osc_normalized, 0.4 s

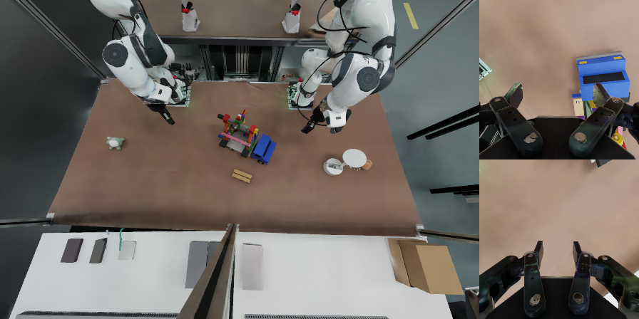R 450 -336 388, -3 0 -100, 78 63 -2, 44. L 453 367 365, -14 -7 -99, 82 -57 -8, 84. Camera 877 25 1053, -31 0 -95, -2 100 0

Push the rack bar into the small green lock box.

[0.020, -0.065, -0.067, -0.003, -0.002, -0.033, -0.03, 0.002, -0.001, -0.001, 0.000, 0.000, 0.000, -1.00]
